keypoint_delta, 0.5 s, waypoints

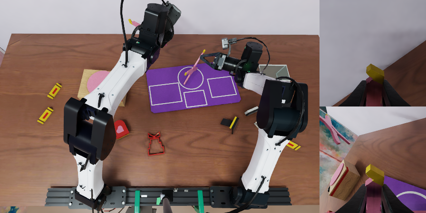R 191 671 473, -89 16 43, 38 78 50, 15. L 3 530 520, 13 44 89, 78 50 -37, 15. Camera 793, 1 94 35, 100 -1 0

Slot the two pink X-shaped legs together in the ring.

R500500500506511508494488493 L640566394543439509578444498
